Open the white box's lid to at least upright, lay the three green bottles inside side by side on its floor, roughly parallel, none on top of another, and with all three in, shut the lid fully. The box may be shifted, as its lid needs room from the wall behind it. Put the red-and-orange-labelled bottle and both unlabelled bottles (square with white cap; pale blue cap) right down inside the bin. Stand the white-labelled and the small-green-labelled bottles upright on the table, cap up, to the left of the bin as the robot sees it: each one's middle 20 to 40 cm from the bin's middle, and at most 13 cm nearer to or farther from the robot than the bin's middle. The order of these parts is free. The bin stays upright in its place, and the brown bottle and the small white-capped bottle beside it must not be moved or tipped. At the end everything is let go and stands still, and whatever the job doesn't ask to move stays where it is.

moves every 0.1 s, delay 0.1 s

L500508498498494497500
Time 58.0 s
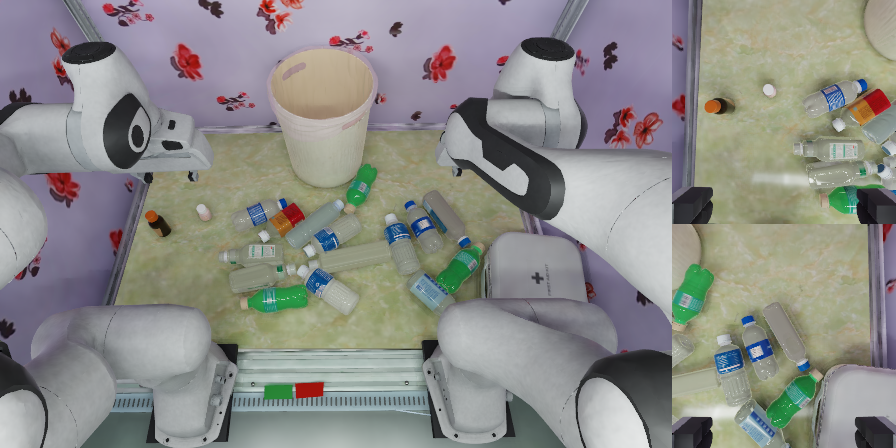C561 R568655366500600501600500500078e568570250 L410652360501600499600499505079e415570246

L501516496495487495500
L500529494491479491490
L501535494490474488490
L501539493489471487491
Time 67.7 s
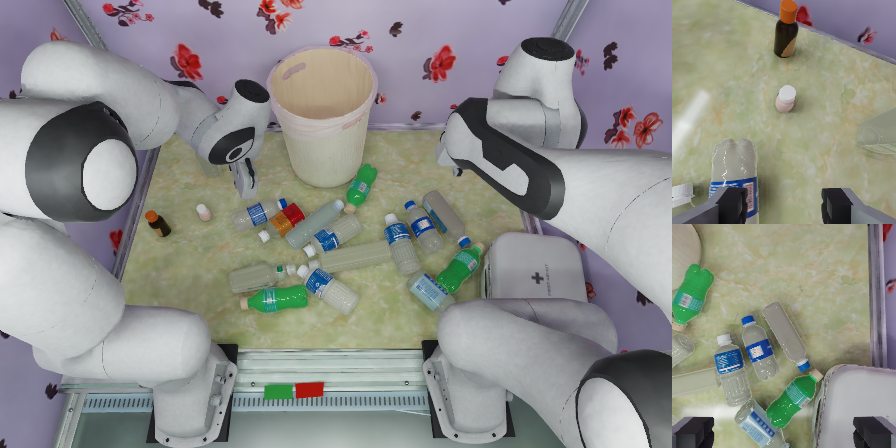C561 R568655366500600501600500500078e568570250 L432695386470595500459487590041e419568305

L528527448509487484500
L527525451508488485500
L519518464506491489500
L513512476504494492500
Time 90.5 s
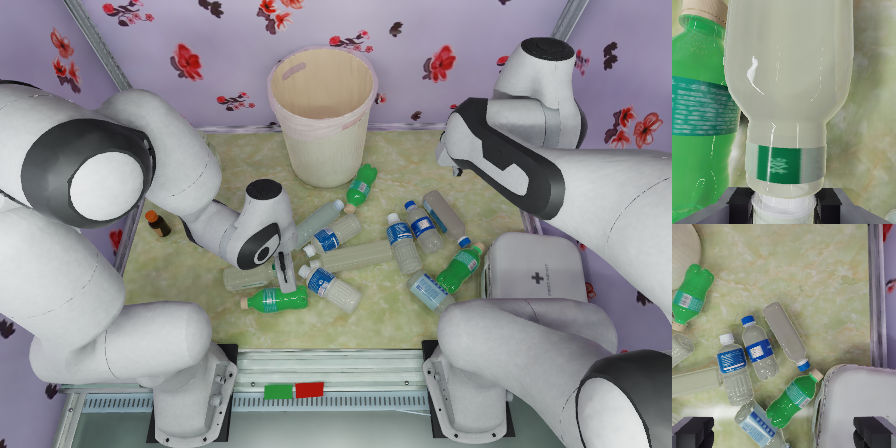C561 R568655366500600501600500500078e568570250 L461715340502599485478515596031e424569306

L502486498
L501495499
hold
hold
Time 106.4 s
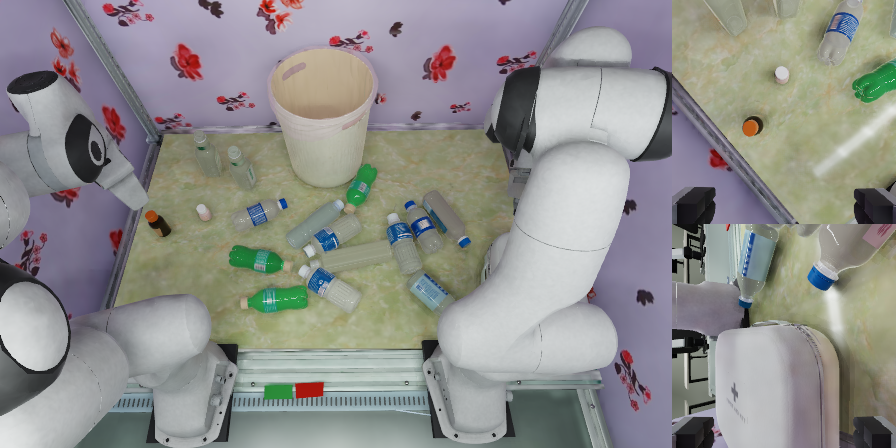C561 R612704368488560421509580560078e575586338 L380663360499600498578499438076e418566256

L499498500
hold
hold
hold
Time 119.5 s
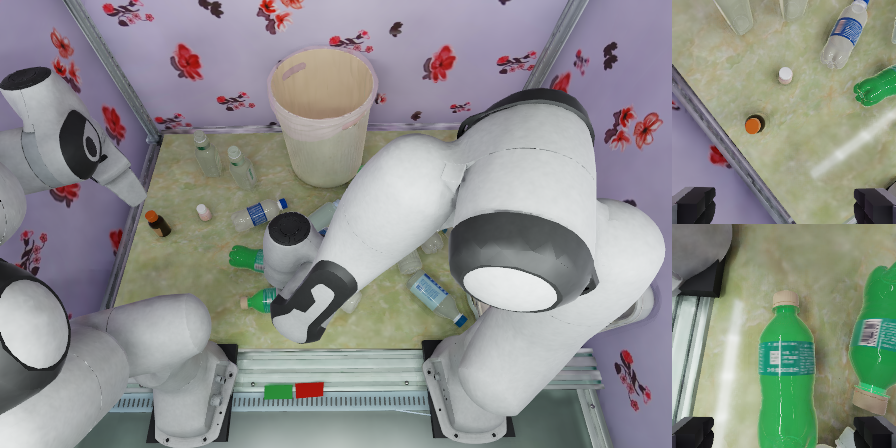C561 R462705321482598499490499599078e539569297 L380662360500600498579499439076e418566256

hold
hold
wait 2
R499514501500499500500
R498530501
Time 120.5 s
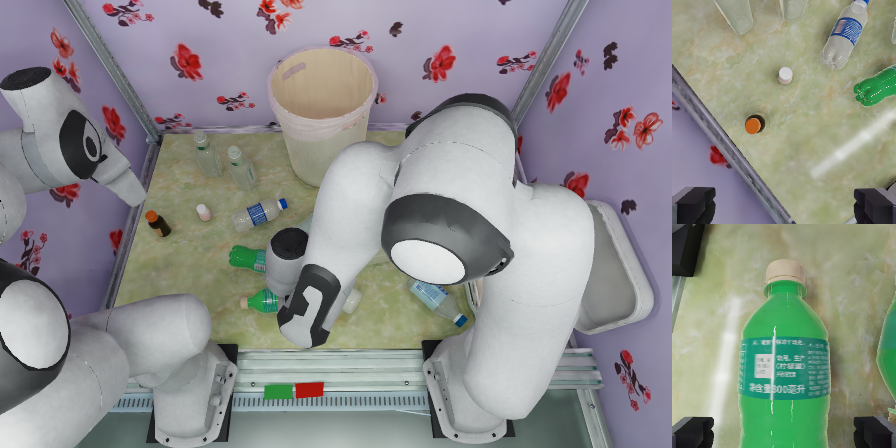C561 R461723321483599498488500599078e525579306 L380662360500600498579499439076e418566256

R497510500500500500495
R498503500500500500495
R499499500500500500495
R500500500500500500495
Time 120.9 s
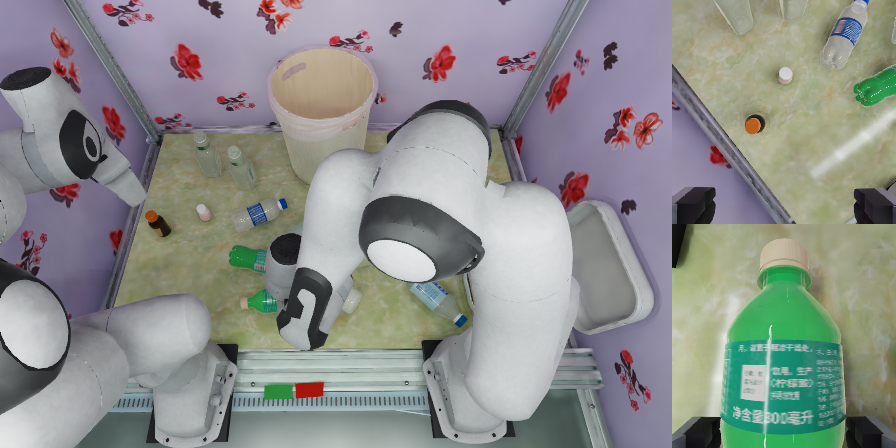C561 R460725321483598499488499599070e522582308 L380662360500600498579499439076e418566256

R500500499500500500495
R500500499500500500495
R500500500500500500495
R500500500500500500495
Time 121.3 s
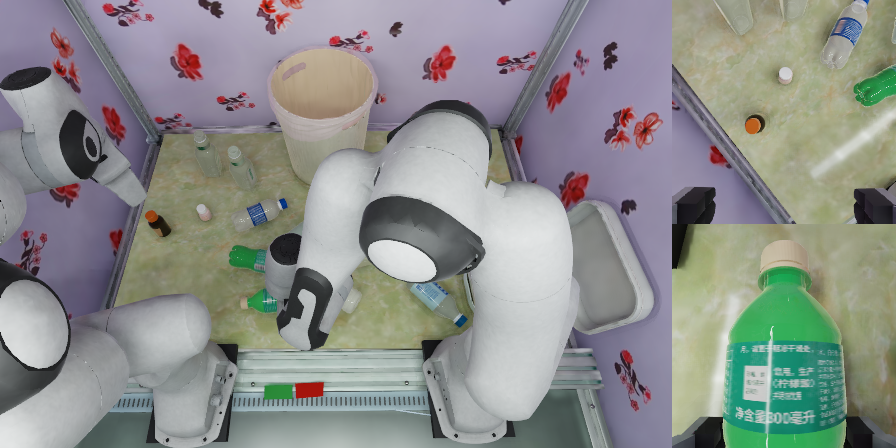C561 R460725321483598498488499599060e522582308 L380662360500600498579499439076e418566256

R500500500500500500495
R500500500500500500495
R500500500500500500495
R500500500500500500495
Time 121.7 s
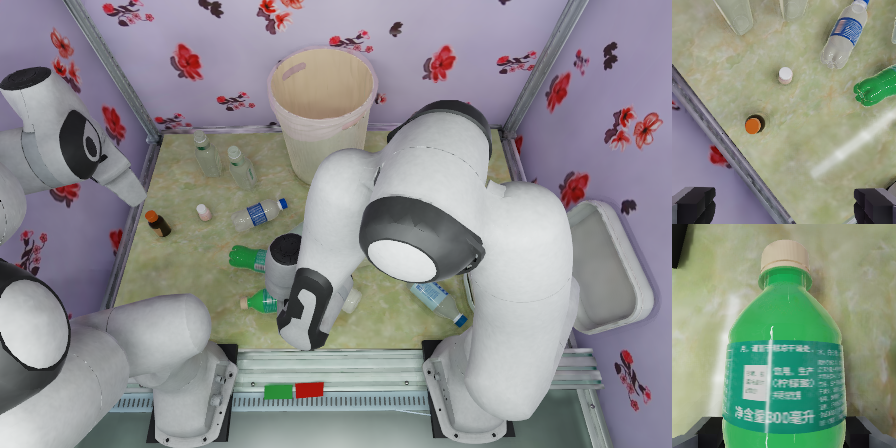C561 R460725321483598498488499599058e523581307 L380662360500600498579499439076e418566256

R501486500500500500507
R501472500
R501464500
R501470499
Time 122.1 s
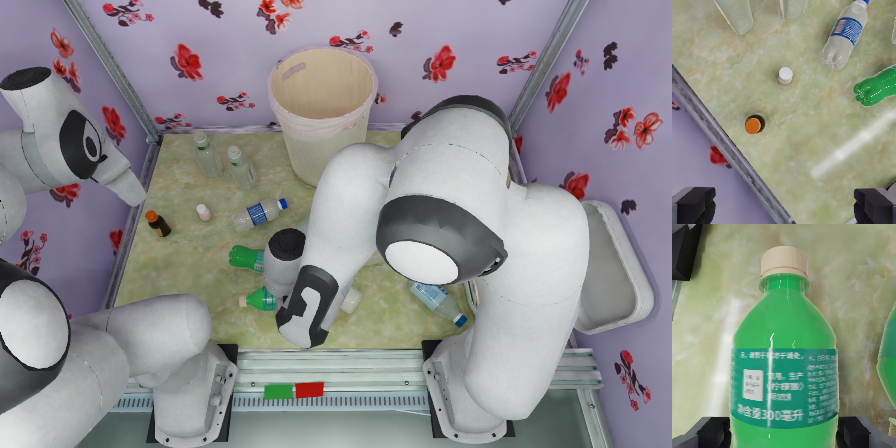C561 R460716321483598499488499599049e527577305 L380662360500600498579499439076e418566256

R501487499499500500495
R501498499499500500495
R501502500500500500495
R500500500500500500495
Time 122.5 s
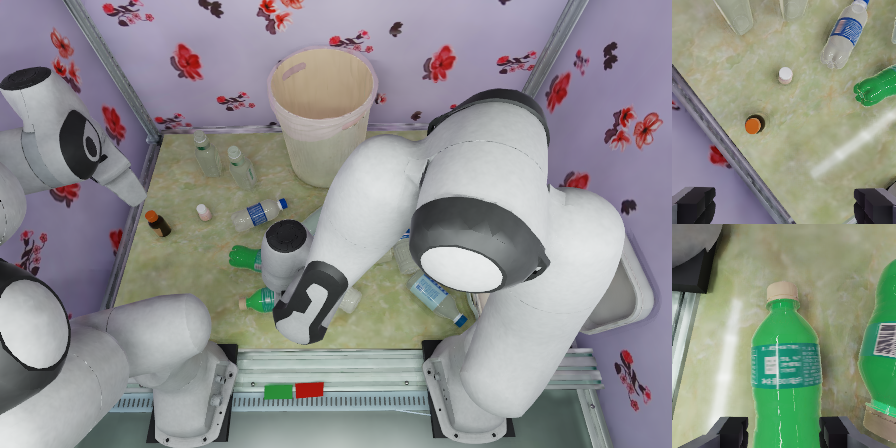C561 R461713321483599498488500599045e532574303 L380662360500600498579499439076e418566256

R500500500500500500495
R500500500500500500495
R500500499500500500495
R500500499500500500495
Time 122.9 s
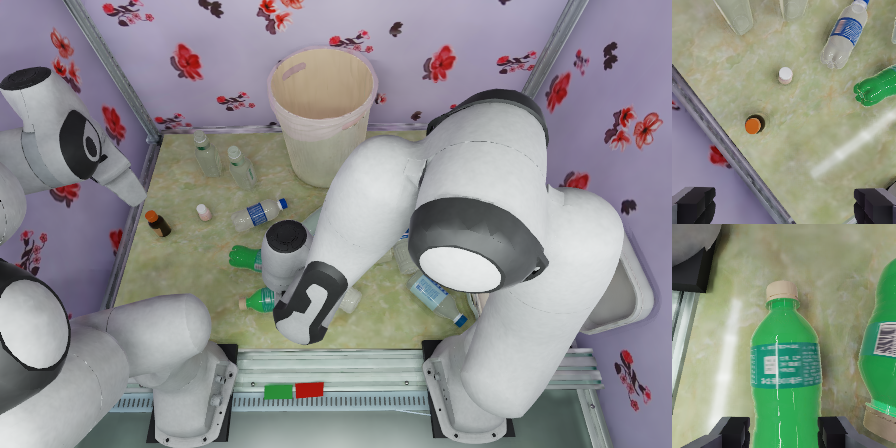C561 R461713321483598498488499599023e532574303 L380662360500600498579499439076e418566256

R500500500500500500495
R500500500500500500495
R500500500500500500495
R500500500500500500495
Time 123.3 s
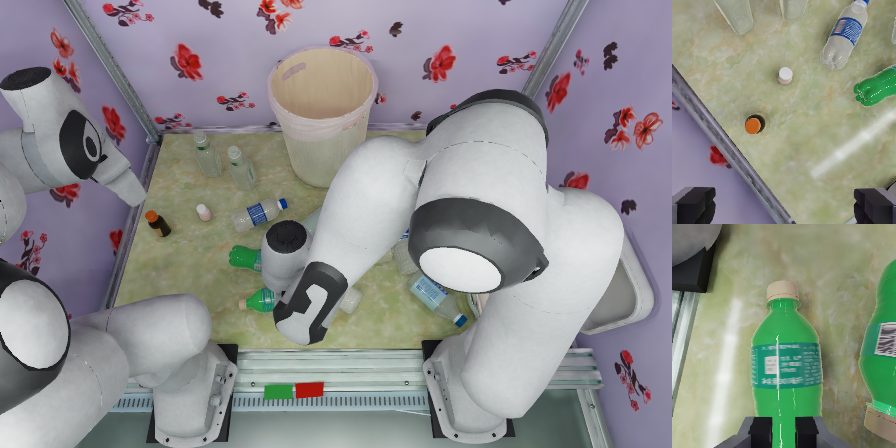C561 R461713321483599498488499599020e532574302 L380662360500600498579499439076e418566256

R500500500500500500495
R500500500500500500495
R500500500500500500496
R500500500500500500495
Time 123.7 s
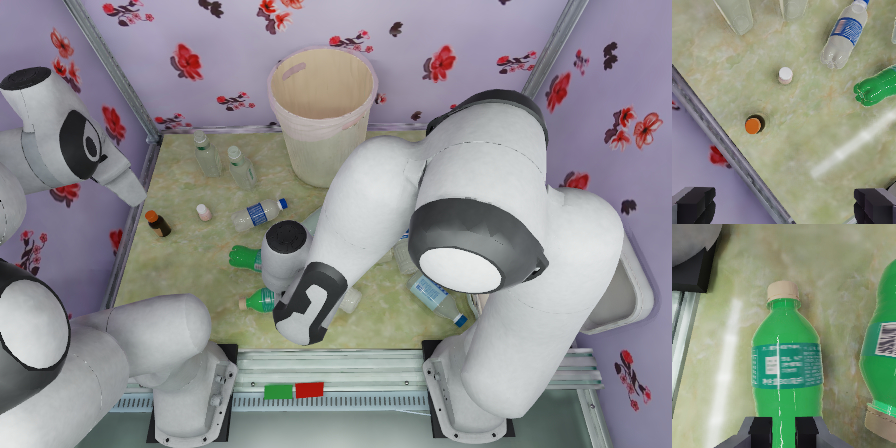C561 R461713321483599498488499599000e532574302 L380662360500600498579499439076e418566256

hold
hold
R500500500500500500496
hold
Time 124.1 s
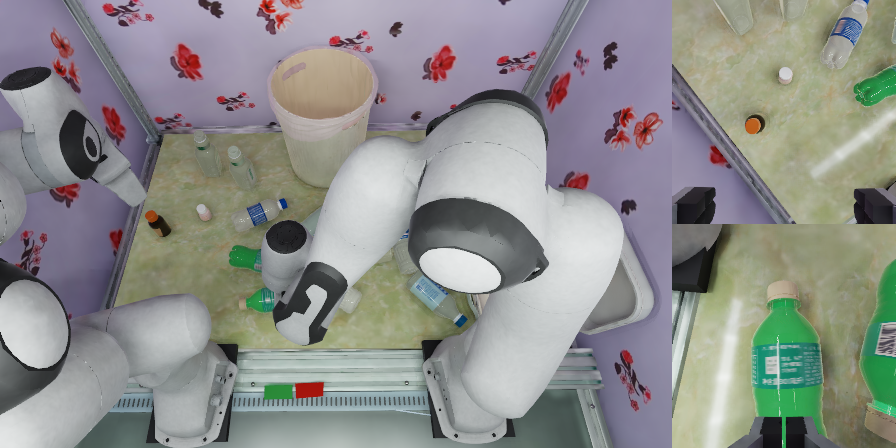C561 R461713321483599498488499599000e532574302 L380662360500600498579499439076e418566256

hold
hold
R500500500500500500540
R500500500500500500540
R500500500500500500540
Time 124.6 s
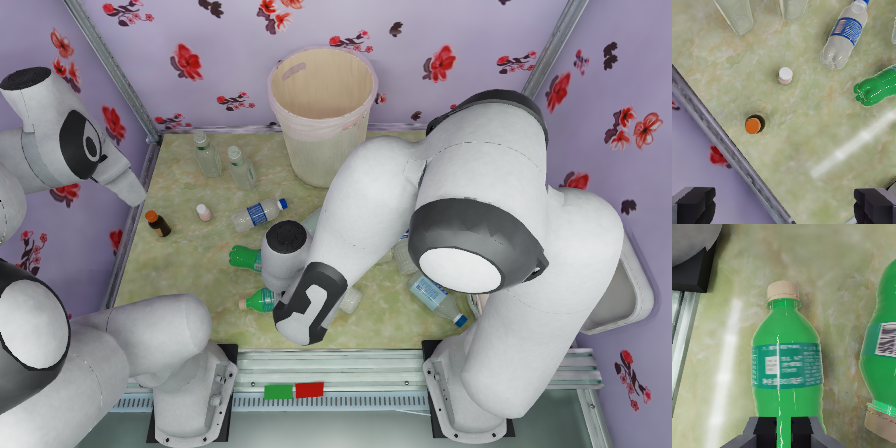C561 R461713321483599498488499599029e532574302 L380662360500600498579499439076e418566256

R500500500500500500540
R500500500500500500533
R500500500500500500520
hold
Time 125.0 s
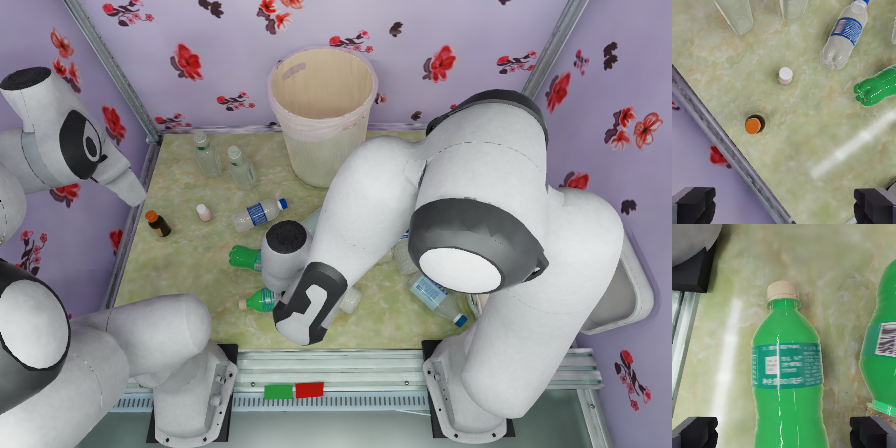C561 R461713321483599498488499599075e532574302 L380662360500600498579499439076e418566256

hold
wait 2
R499509502500497500500
R498518504500494500500
R496527504500495500500
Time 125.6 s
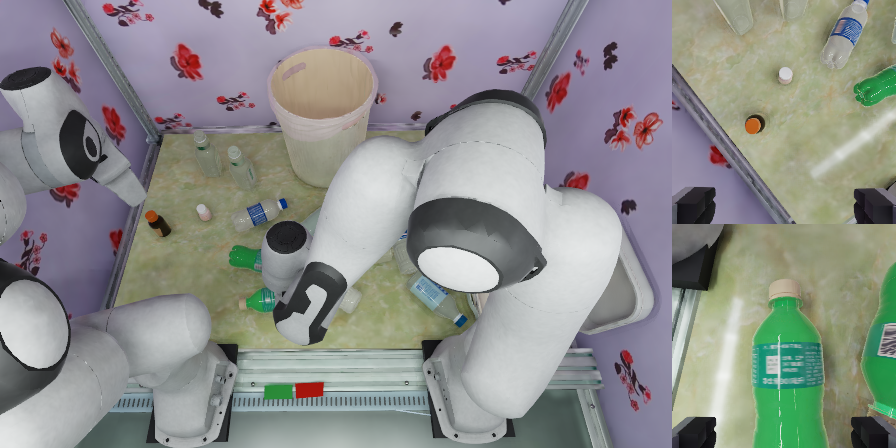C561 R461716321483599498484499599075e530576304 L380662360500600498579499439076e418566256

R496528503
R496520500
R496515499
R497507500500500500495
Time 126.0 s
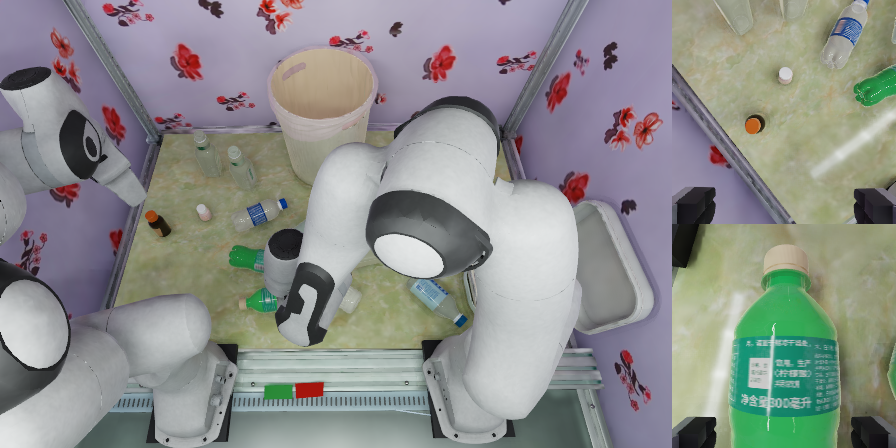C561 R460725322483599498482499598075e523581308 L380662360500600498579499439076e418566256

R498503500500500500495
R499500500500500500495
R500500500500500500495
R500500500500500500495
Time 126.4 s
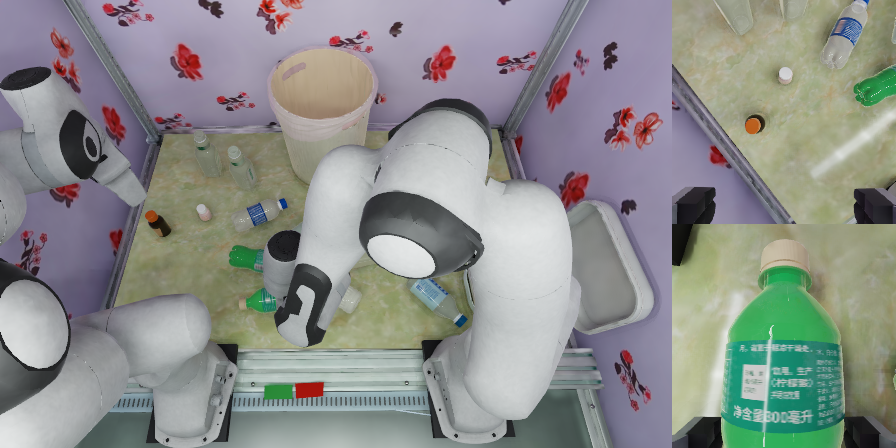C561 R459725322483599498482499598066e522582309 L380662360500600498579499439076e418566256

R500500500500500500495
R500501500500500500495
R500501500499500500495
R500501500499500500495
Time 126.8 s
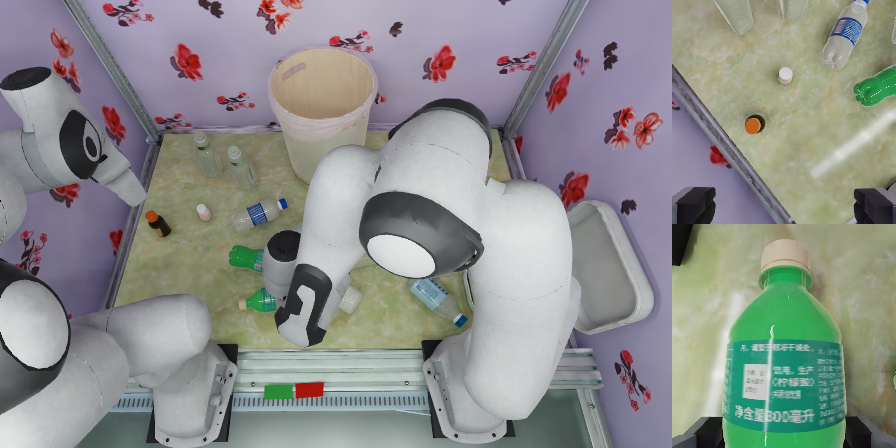C561 R459725322483599497482499598059e523581308 L380662360500600498579499439076e418566256

R500486500500500500495
R500472500500500500495
R501464499500500500495
R503469499499500500507
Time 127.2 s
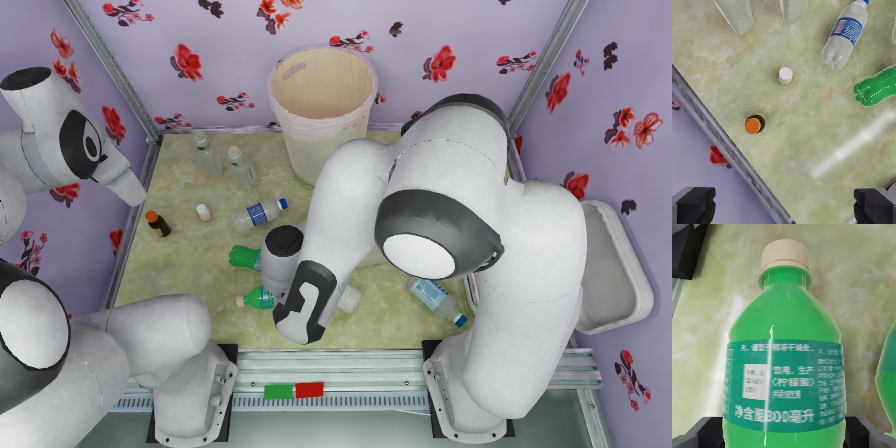C561 R459716322483598498482499598058e527578307 L380662360500600498579499439076e418566256

R502487499
R501497499
hold
hold
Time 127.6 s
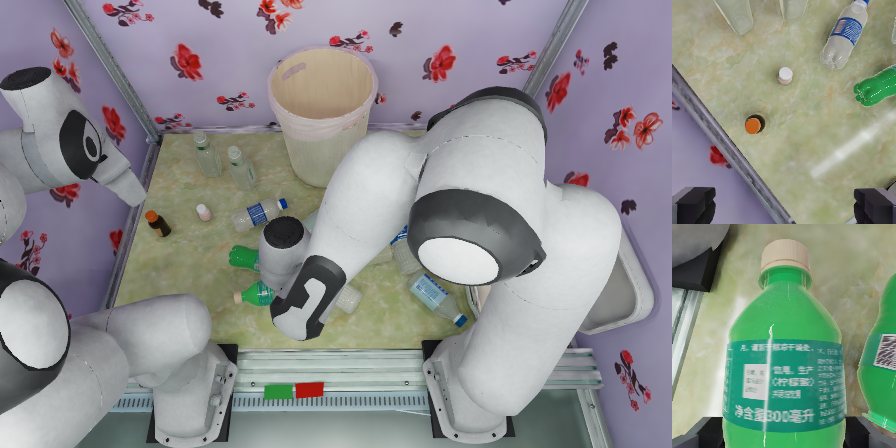C561 R460713322483598497482500598058e532574304 L380662360500600498579499439076e418566256

hold
hold
hold
R501487500
